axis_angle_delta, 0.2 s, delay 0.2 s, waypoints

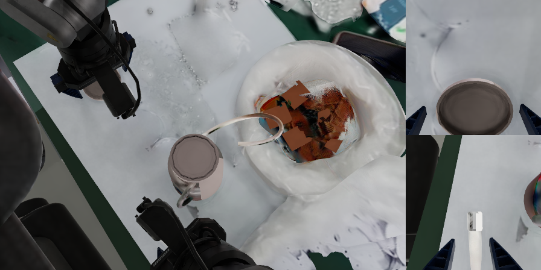R 184 -89 66, -7 50 -86, 99 14 -1, 34. L 265 222 18, 0 0 -100, -100 8 0, 88. Camera 153 -204 950, 19 24 -95, 78 -63 0

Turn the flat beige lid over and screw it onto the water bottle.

right position: 0.2 -0.1 1.9; rotation: -0.46 -0.89 0.03 0.3; gripper: 3.5
left position: 0.0 0.0 -0.1; rotation: 0.17 -0.19 0.97 0.2; gripper: 8.8
